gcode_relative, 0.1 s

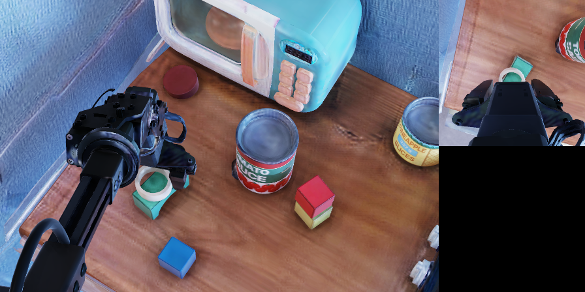R 327 151 72, 11 4 -99, 36 -93 1, 51. Camera 94 -88 781, 37 24 -89, 55 -84 0

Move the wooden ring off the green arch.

G91 G1 X1.0 Y-1.2 Z-5.0 A-0.1 B0.0 C-0.2 S51.8
